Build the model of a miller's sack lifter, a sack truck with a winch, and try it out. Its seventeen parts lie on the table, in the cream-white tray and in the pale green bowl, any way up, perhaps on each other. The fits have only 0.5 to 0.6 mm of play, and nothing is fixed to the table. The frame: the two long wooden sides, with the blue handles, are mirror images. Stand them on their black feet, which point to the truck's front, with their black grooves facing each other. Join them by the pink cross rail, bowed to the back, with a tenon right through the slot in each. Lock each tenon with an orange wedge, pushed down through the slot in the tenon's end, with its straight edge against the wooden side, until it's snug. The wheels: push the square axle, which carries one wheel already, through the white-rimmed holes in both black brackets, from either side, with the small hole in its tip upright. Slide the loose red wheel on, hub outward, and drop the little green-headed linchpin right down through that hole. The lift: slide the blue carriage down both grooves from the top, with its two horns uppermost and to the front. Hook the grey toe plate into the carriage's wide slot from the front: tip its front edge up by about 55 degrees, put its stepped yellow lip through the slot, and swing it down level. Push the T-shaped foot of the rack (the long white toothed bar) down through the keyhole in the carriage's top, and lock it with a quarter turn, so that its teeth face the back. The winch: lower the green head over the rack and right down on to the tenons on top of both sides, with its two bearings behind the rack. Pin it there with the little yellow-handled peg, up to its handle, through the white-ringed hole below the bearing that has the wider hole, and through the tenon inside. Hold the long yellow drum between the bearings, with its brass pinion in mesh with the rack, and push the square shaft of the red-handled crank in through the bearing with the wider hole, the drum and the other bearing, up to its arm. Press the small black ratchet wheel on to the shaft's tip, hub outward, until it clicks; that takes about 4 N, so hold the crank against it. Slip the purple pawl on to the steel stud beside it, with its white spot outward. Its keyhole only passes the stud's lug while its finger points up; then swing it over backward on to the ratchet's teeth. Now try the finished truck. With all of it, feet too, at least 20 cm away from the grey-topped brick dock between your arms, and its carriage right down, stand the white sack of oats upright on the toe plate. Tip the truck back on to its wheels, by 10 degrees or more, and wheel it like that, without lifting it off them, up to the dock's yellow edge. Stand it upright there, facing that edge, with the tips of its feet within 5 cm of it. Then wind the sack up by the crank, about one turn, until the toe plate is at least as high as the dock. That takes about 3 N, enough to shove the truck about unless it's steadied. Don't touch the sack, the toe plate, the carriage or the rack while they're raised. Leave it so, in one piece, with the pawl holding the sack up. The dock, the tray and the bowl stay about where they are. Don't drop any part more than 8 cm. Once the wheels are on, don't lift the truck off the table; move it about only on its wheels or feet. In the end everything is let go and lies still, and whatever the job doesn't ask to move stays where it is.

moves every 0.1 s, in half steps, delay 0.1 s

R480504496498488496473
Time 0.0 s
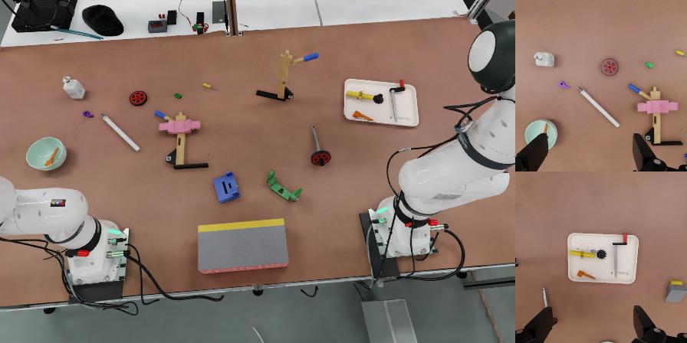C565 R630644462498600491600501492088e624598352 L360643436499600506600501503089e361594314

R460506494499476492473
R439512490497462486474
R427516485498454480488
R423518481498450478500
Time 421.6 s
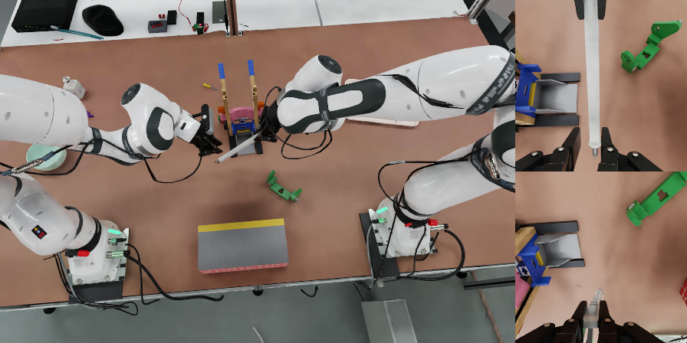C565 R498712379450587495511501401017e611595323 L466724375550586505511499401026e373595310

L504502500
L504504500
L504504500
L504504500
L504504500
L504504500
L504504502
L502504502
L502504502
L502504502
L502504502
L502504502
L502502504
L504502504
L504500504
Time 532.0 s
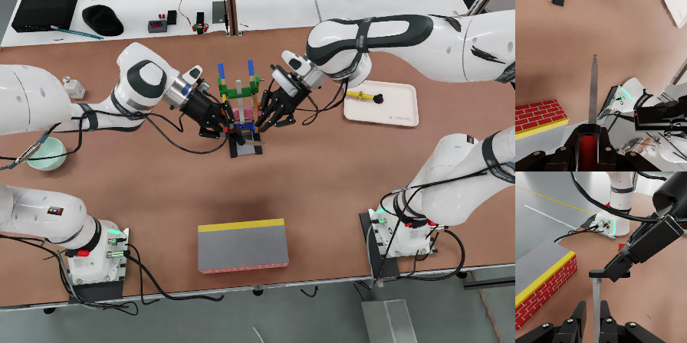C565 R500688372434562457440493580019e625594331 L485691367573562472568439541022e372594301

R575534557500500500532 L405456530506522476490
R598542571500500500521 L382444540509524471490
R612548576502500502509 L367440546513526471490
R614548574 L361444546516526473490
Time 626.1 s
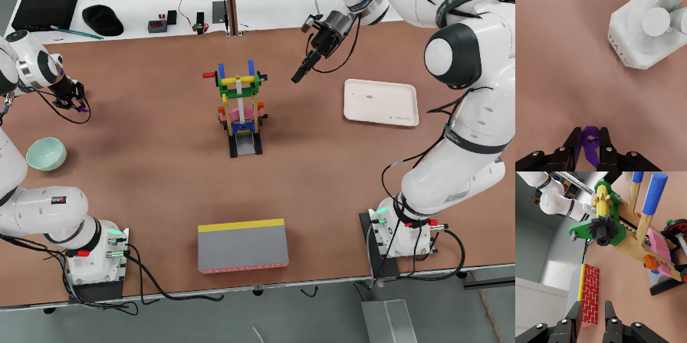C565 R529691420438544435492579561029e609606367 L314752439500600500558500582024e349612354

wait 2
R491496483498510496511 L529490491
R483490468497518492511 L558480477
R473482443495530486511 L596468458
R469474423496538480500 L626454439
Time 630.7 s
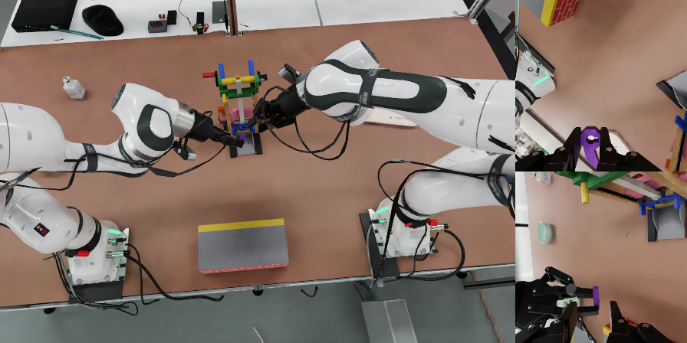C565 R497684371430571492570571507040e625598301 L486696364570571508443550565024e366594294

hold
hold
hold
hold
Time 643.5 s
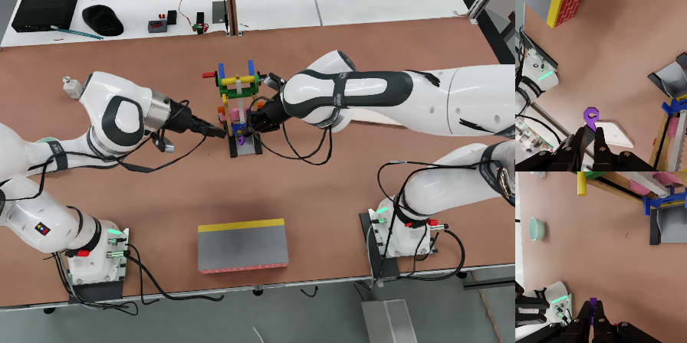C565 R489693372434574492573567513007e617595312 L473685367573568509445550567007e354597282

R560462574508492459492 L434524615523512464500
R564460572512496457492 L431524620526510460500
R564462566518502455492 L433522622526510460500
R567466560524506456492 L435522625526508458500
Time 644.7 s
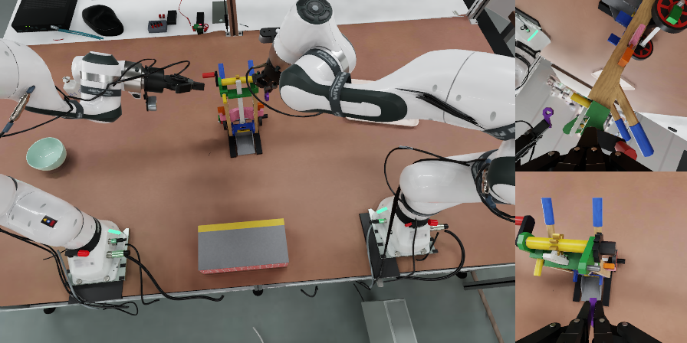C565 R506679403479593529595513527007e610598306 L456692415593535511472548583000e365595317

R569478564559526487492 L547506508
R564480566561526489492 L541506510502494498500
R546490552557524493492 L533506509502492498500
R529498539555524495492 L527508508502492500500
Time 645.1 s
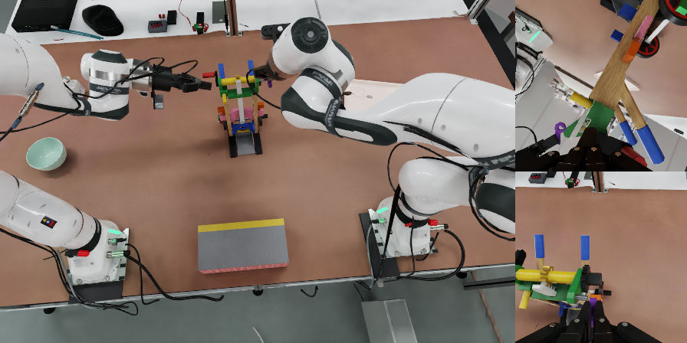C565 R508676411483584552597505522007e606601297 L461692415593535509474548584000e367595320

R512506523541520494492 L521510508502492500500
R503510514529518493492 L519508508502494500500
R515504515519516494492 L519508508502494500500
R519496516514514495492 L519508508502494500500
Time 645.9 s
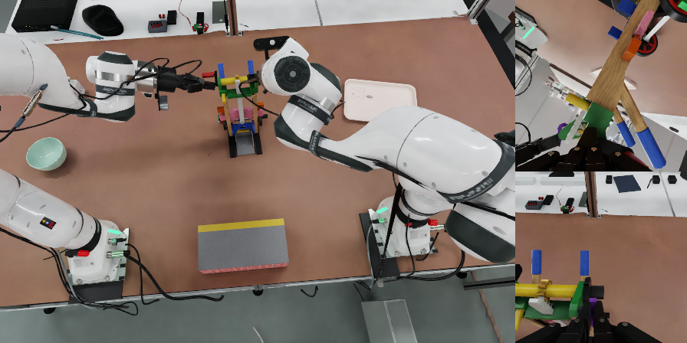C565 R505678414488574566598501518007e597608289 L464693416593535512471547583000e369596321

R519490510510510497492
R517490508508508497492
R517494508506506497492
R516498505
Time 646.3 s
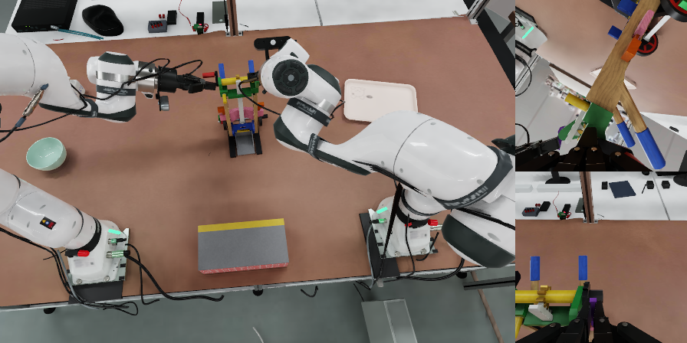C565 R506677414490571569599500515007e596609287 L464693416593535512471547583000e369596321

R514504503
R512508499
R508510497
R504508496
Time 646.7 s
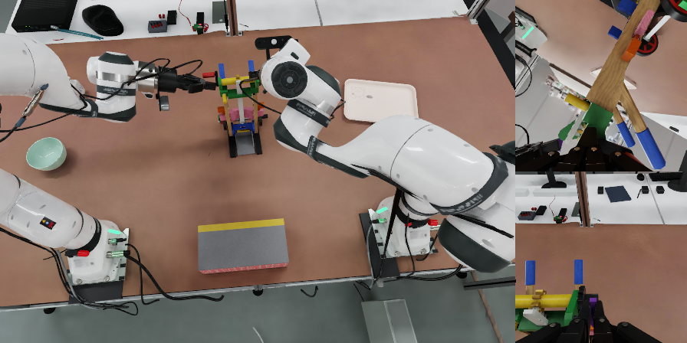C565 R507676415492570571599499513007e595610286 L464693416593535512471547583000e369596321

R500504496
R498502496
R498502496
R498502496
R498502496
R498502496
R498502496
R498502498
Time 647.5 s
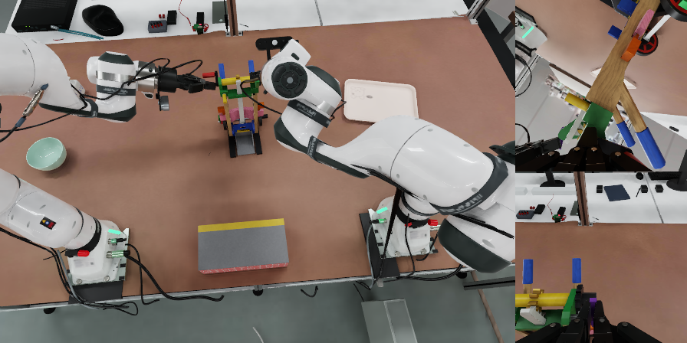C565 R508677415492571570599498513007e595610286 L464693416593535512471547583000e369596321

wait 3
R496500500
R492500499496498502492
R490502497
R486502497
R486502497
R486502497
R488502497
R488502499
R488502499
R488502499
R490504499
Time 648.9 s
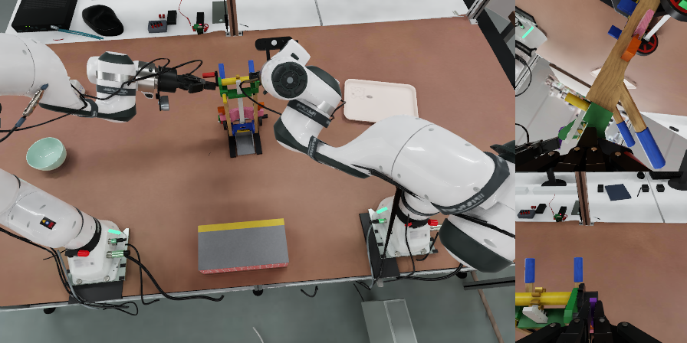C565 R507677415491571570599499513007e596610286 L464693416593535512471547583000e369596321

R494504499
R498502502
R500502502
hold
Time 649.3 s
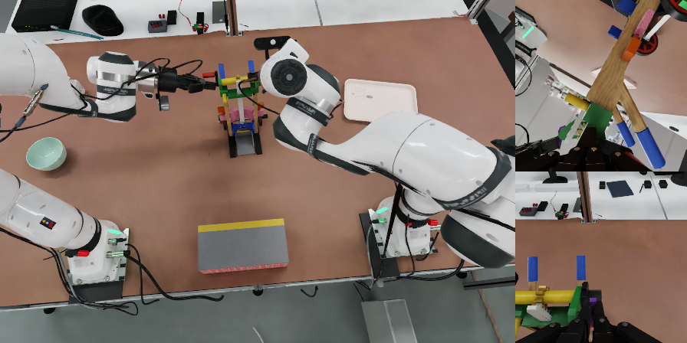C565 R506677414491572569599500514007e596609288 L464693416593535512471547583000e369596321

hold
R502498504
R501496506
R501496506
R501496506
R502498504
hold
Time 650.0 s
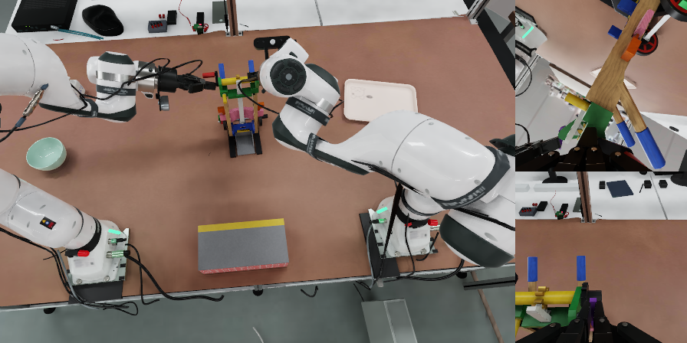C565 R506677415491572569599500513007e596609288 L464693416593535512471547583000e369596321

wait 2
R498498500
R498496500
R496496500
R496496500
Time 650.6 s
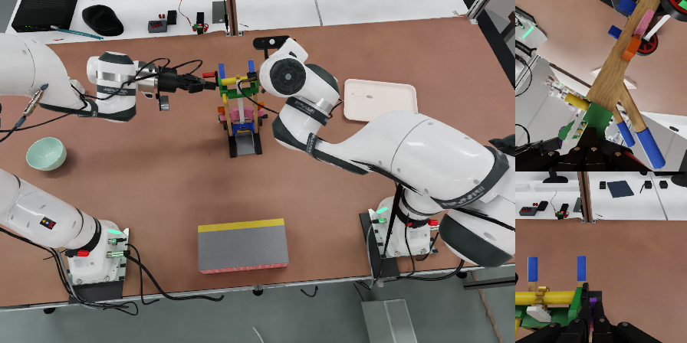C565 R506677415491572569599499514007e595609288 L464693416593535512471547583000e369596321

R496498500
R496498500
hold
hold
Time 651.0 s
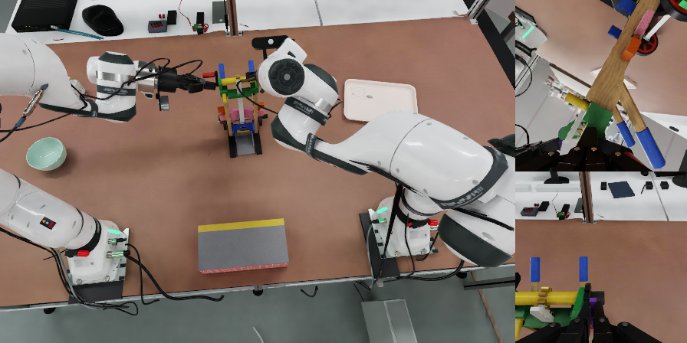C565 R505677415490572569599499514007e595609288 L464693416593535512471547583000e369596321

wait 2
R498500498
R494500497500502502492
R490502497
R488502497
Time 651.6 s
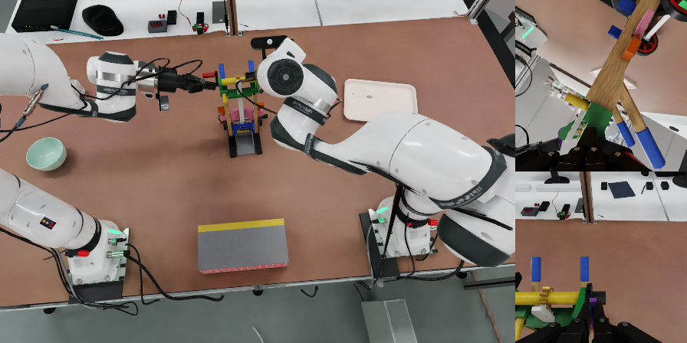C565 R504677415490572569599499515007e595609288 L464693416593535512471547583000e369596321

R486500497
R484500497
R484500497
R482500496
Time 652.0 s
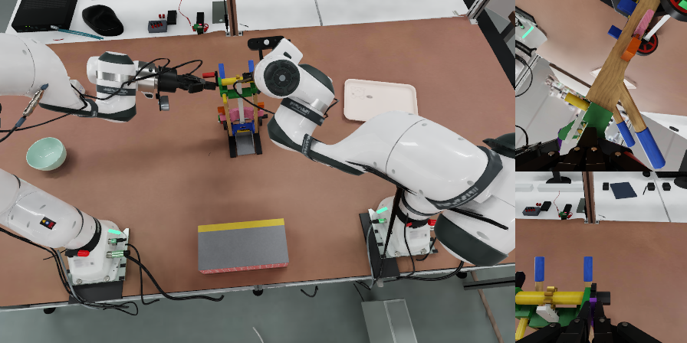C565 R502677414490572569599499515007e594610288 L464693416593535512471547583000e369596321

R488500497
R492500497498504504492
R494500497
R494500497
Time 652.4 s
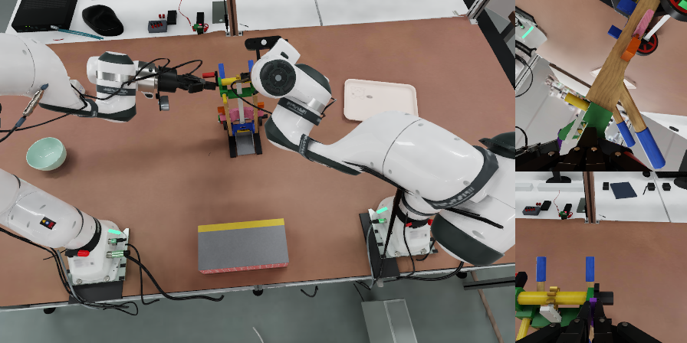C565 R501677414491572569599498515007e593610289 L464693416593535512471547583000e369596321

R494500497498504504492
R494500497498504504492
R494500497
R494500497
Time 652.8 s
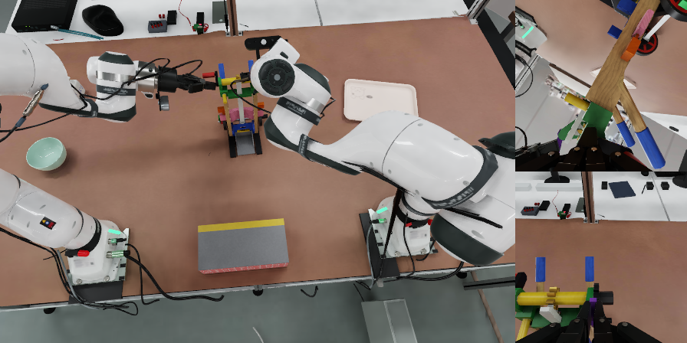C565 R501677414492572569599498514007e592610289 L464693416593535512471547583000e369596321

R494500497
R494500497
R494500497
R494500497
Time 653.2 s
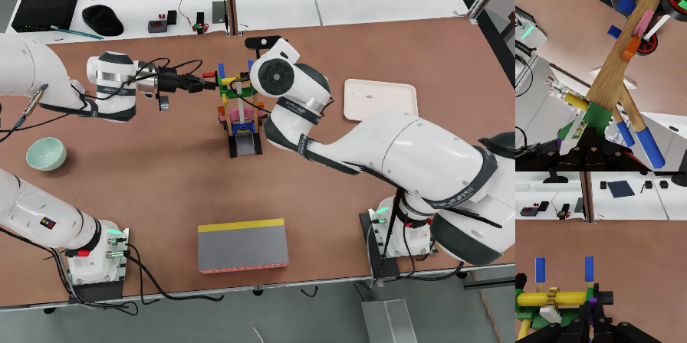C565 R501677414492572569599499513007e592610289 L464693416593535512471547583000e369596321

R494500497
R494500497
R496500498
R496502500490498501492
R494502501478498500492
R493502505466498497492
R493504507454496496492
R493504509448494495492
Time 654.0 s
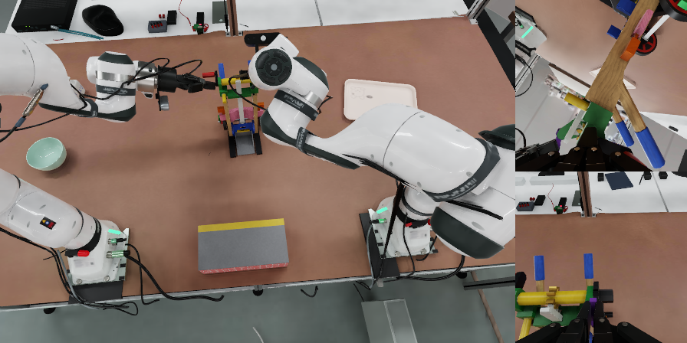C565 R501677414494577563599500510007e593608293 L464693416593535513471547583000e369596321

R491506509446492495492
R491506509446492495492
R491506507446492495492
R491506507446492495492
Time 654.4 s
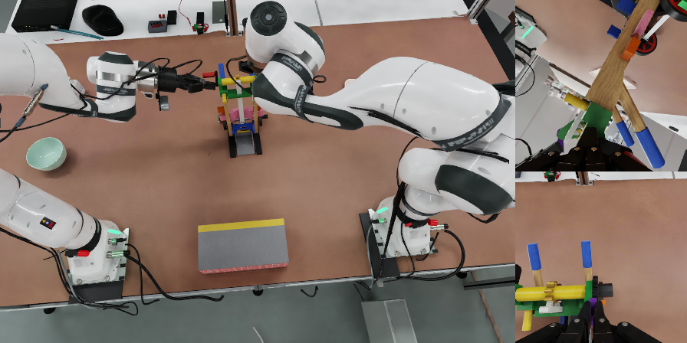C565 R501677416496590543600499510007e594602309 L464693416593535512471547583000e369596321

R493506507448492497492
R493506505450492498492
R494508501450492500492
R494508501454494496492
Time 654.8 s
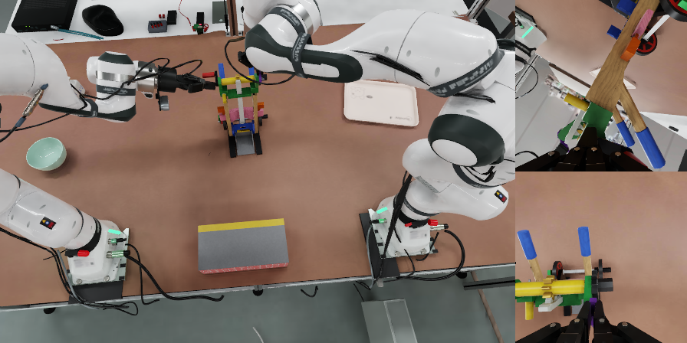C565 R501678418497599516599501510007e593600327 L464693416593535512471547583000e369596321

R496514504459494492492
R497520508461494486492
R497524514463494483492
R496526518464494481492
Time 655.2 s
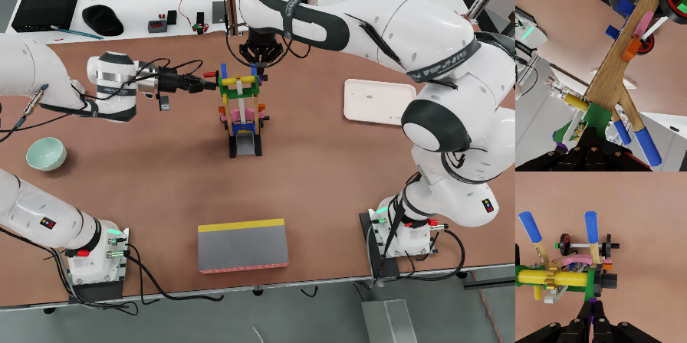C565 R501677416495599489599506511007e586604335 L465693416593535512471547584000e369596321

R498526520461494482492
R498526518465494483492
R500526518469494485492
R501524516483494488492
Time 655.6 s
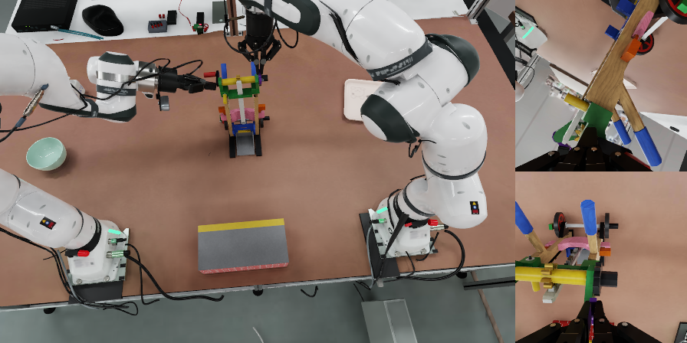C565 R500678417499595468599504511007e574613345 L465693416593535512471547584000e369596321

R501522514493496489492
R501520512499496492492
R501518506501496494492
R501520506
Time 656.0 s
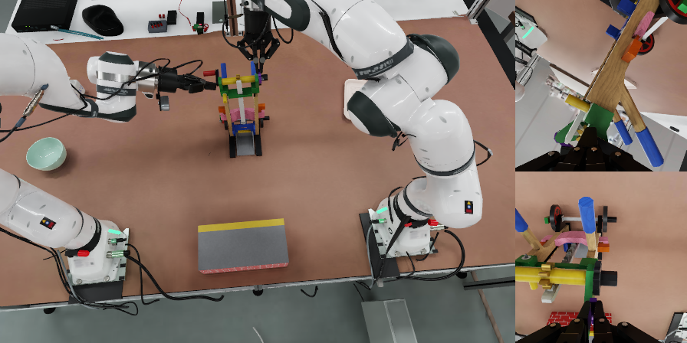C565 R500678418502593463599503512007e571618350 L465693416593535512471547584000e369596321

R503520508
R503520508
R501518510
R501514508
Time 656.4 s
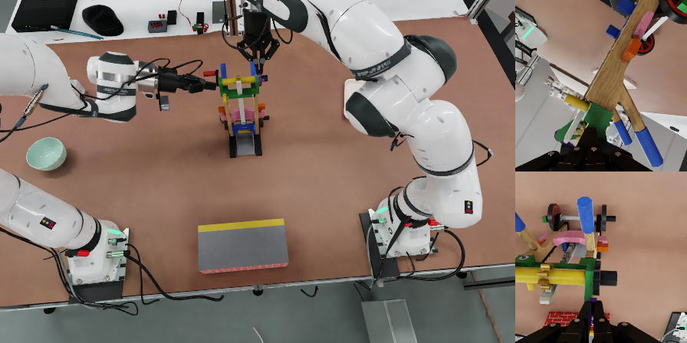C565 R500679418503593463599501513007e570619351 L464693416593535512471547584000e369596321

R499508506
R498504504
R500504502
R500504500
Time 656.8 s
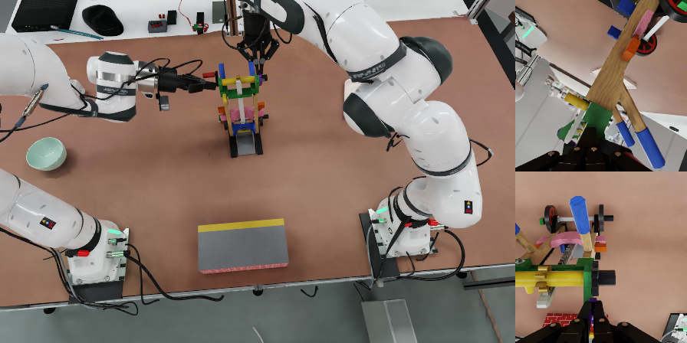C565 R500680419504593463599501513007e569620351 L464693416593535512471547583000e369596321

R500504500
R500504500
R500504500500502500514 L484494499
R500504500500502500507 L468488495
R500504500500502500507 L451482492504504502500
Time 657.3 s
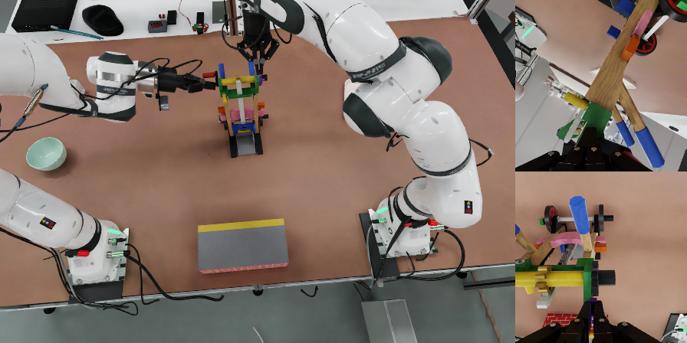C565 R500680419504593463599501513011e569620351 L464692416593535513471547583000e368596321

R502504500 L435480486507508507500
R504500502 L423486483519516516500
R506498501 L415490486526524522500
R505484507 L415498490534528527540
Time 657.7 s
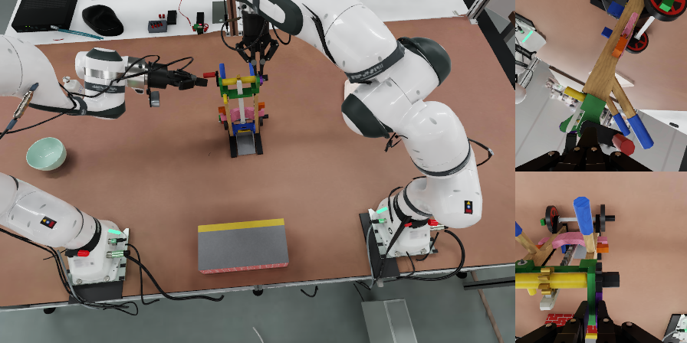C565 R500681419504593463599501513014e569621352 L456690417592537512472541587000e366595318

R505468510 L414504496536532529540
R503456514 L417512503538534529540
R503446516 L419516507538534529540
R505444516 L422518515538536527540
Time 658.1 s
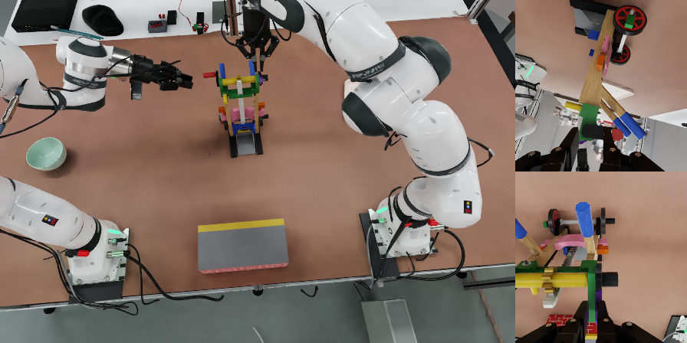C565 R500678421503593464599502513014e569621353 L444689417588547506481522596036e363594314

R507446517 L422518519538536527540
R531452513 L422520523538540529529
R555456509 L419522527536542529516
R576456505 L419524531536542529500
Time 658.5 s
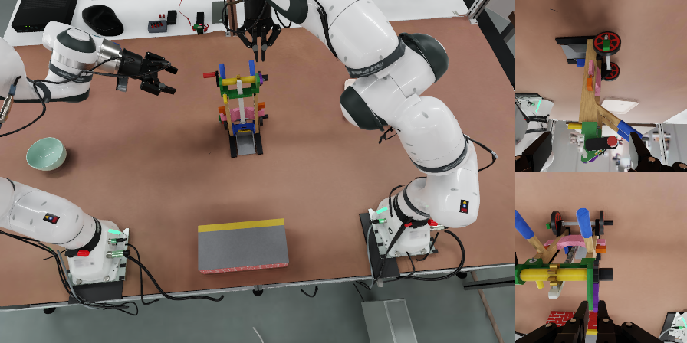C565 R501671424503593464599502513014e570622357 L433691419582558502496501600084e361594314

R590452500 L419530535534544529500
R591452492 L420536537534544529500
R586456484 L422540539531544531500
R564468476494498499500 L420540541529546531500
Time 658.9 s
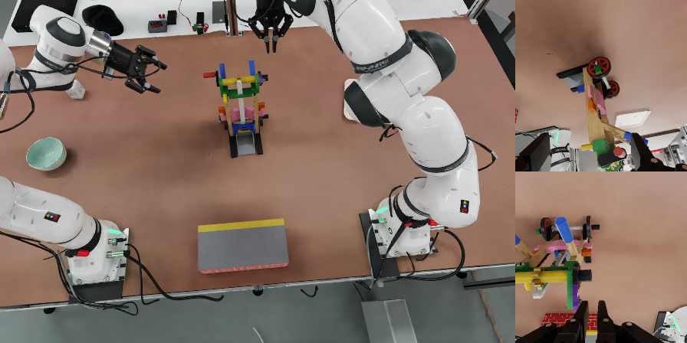C565 R510666428504594466599500511014e572620357 L421693422573568499517484597086e361594316

R545480472494496499500 L420540541527548531500
R533490473494496499500 L418540543527550531500
R526494476494496497500 L416540545527552531500
R526494480494496497500 L416542545525552530500
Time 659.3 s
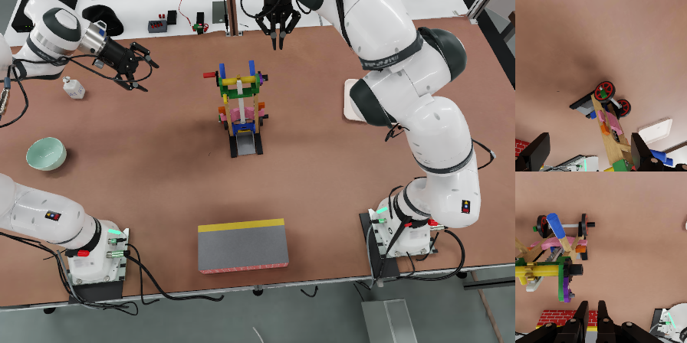C565 R514664427503594465599501511014e574617355 L411697426563578495540473587086e361595319

R526492482 L416542545523552530500
R522492482 L416542545521554530500
R514492483 L416540545519554530500
R507494487 L414540544519554530500
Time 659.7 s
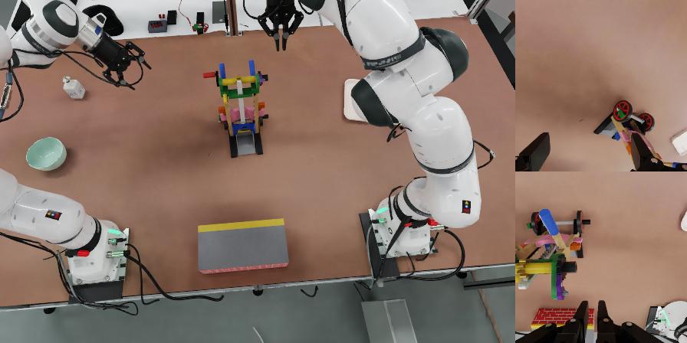C565 R517663426505593464599499513014e574617354 L400701430550586492564469570086e361596324

R501496492 L414540544517556530500
L414540544515556529500
R496502502 L414540544513556529500
R497504506 L414540546513556531500
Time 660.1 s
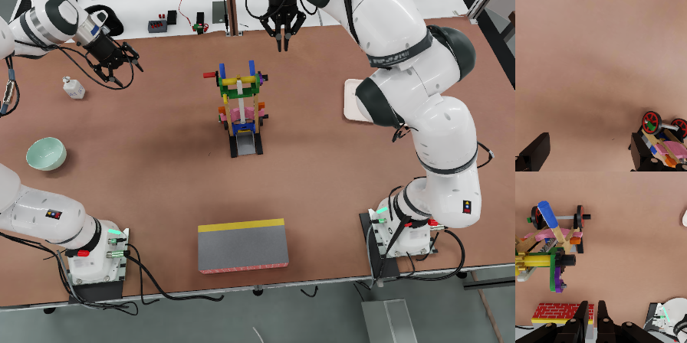C565 R517662424504593463599501513014e576615353 L388705434536593491583472548086e362597329

R497502506 L414540546511558531500
R499502508 L415540547509558531500
R499502508 L415540549509558529500
R499502508 L415542551507558529500
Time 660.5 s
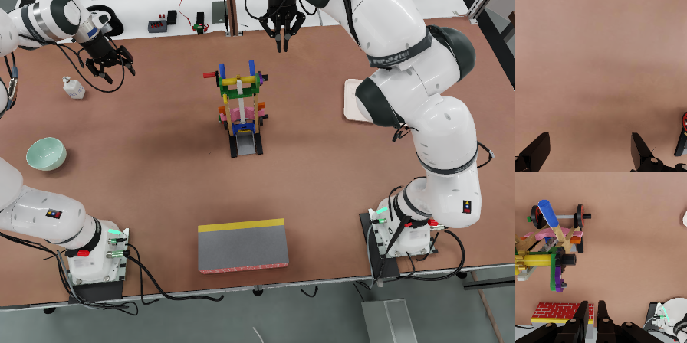C565 R517663424505593462599501514014e576615353 L377709437521597489596482522086e362599333

R499502508 L415542553507558529500
R497502506 L415542555505558531500
R497502506 L415542555503560530500
R496502504 L417542555501560530500
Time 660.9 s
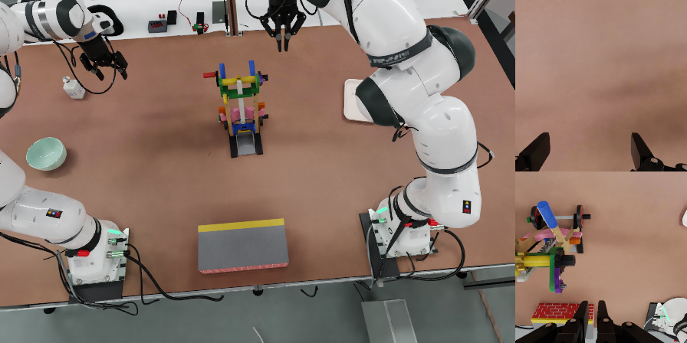C565 R518663424504593462599501513014e576615353 L366713441506599488600494494086e363601338

R496502504 L417542557501560530500
R496502504 L417542557499560530500
R495502506 L419542555497560530500
R497500506 L419540555495560530500
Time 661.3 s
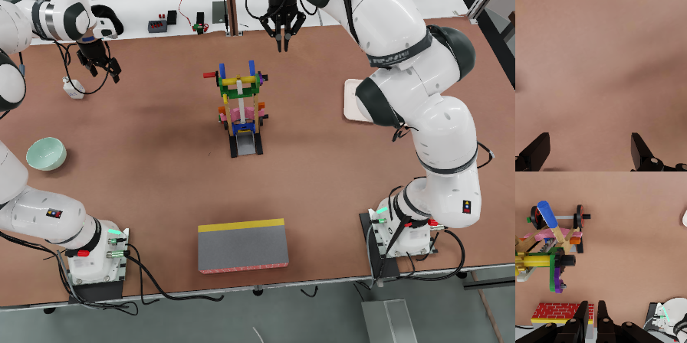C565 R518663424504593462599501513014e576615353 L356718445489599488594506466086e364604343

R498500504 L419540555493558530500
L421540555491558529500
L421542555491558529500
L423542555489560529500
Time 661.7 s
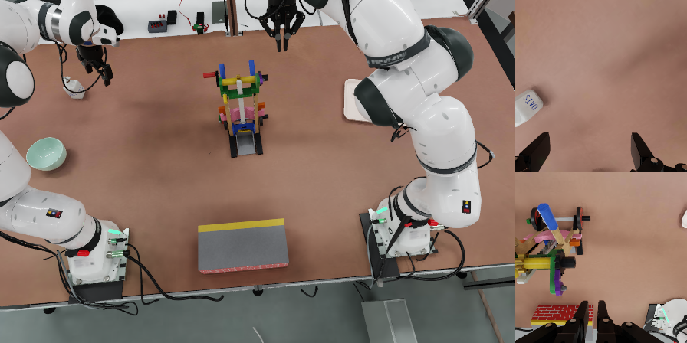C565 R517663425505593463599500513014e575616354 L345722449474596490580516441086e364606347

L423544555487560529500
L425544554485558529500
L425544554483558529500
L427544554481558528500
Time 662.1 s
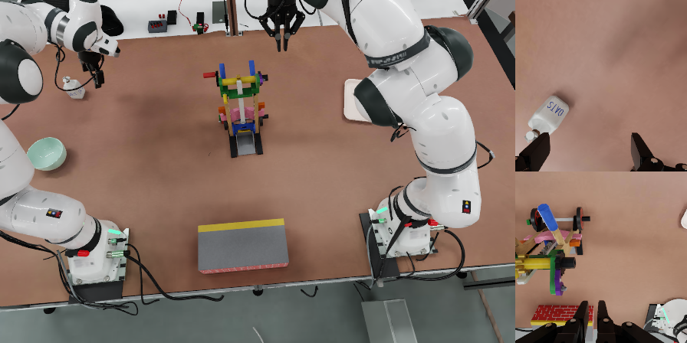C565 R517663425505593463599500513014e575616354 L334727453459591492558520421086e365610352

L427544554481558528500
L429546554479556528500
L429546552479556530500
L431548552477556530500
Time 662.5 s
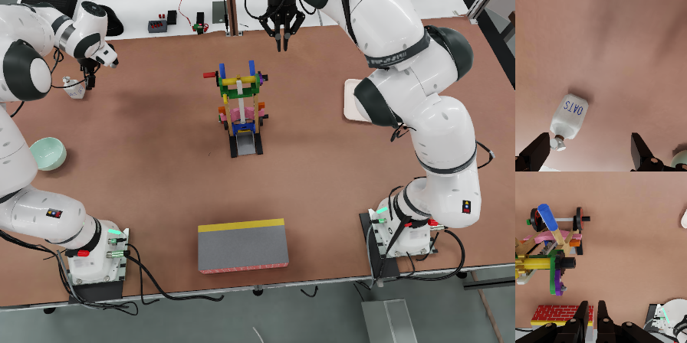C565 R517663425505593463599500513014e575616354 L324732457446584496534517407086e365614357

L433550550475556530500
L438552547473554528500
L442552545473552528500
L448552542480542522500
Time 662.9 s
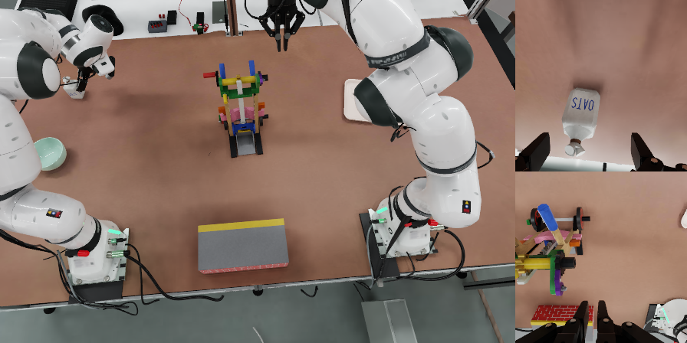C565 R517663425505593463599500513014e575616354 L314737460435576500509507401086e365618362

L452554538486530517500
L469542533493522511500
L481530530495516508500
L491518529498514504500
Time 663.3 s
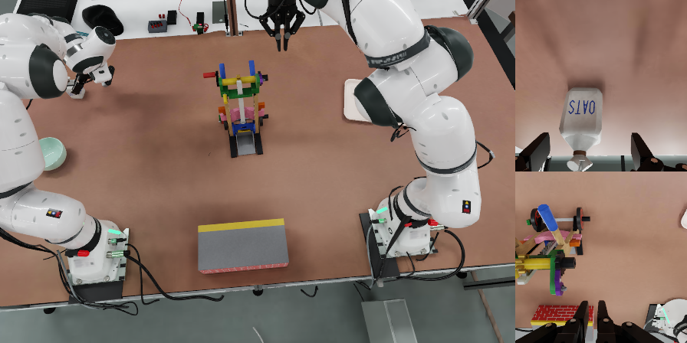C565 R517663425505593463599500513014e575616354 L308743461430572502498501400086e365622366

L498512528498512504500
L498510528500512504500
L498512526500512504500
L498514520500508502500
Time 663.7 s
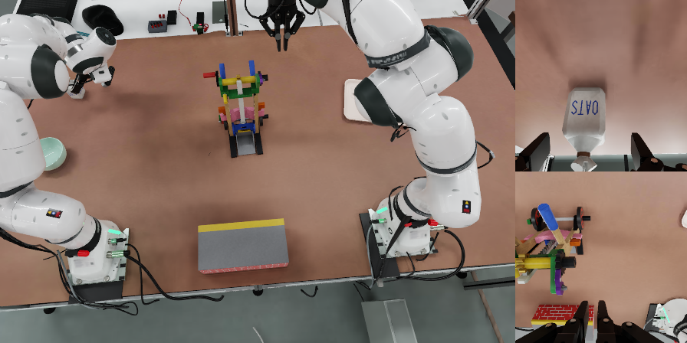C565 R517663425505593463599500513014e575616354 L307743462430571504495501400086e366623366

L497514514
L497508508
L497504506
hold
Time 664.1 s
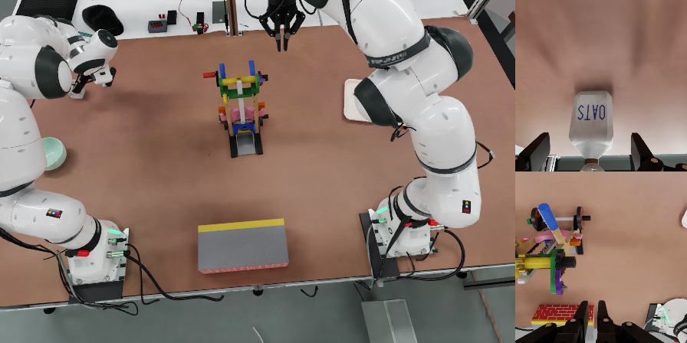C565 R517663425505593463599500513014e575616354 L307745465429570505493500400086e366625368

hold
L502496498
L502498496
L502498496
L502498496
L502498496
L502498496
L502498496
L502498496
L502498496
L502496496
L502496496
L500496496
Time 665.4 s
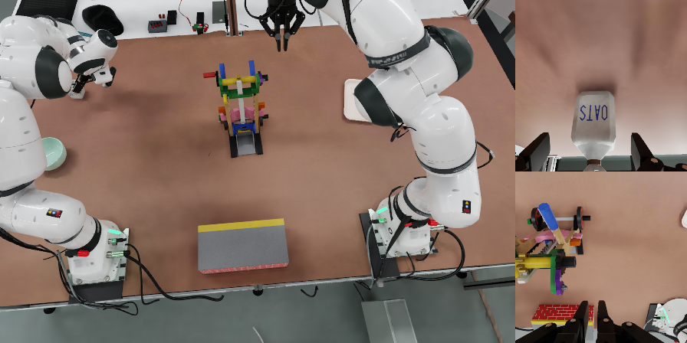C565 R517663425505593463599500513014e575616354 L307745465429571506492500400086e365625368

L501498494
L501500494
L501500494
L501500494
L488514495
L478522496
